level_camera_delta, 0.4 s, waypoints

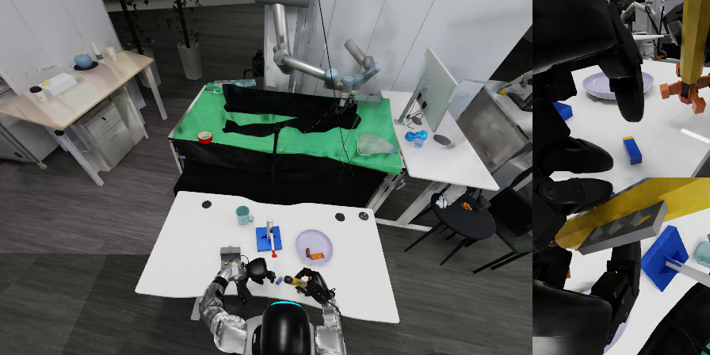R 154 1013 301, -90 42 8, 3 -11 99, 27, tips -10 66 131, -8 103 129, -48 45 62. L 29 1076 323, 39 92 -5, -92 39 -2, 32, tips 5 -68 132, 5 -106 131, -40 -46 63. Camera 1163, 2 75 66, 100 -2 0

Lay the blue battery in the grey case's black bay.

R500500500500500500473t500501500i500500500 L543544508546521533497t500501500i500500500
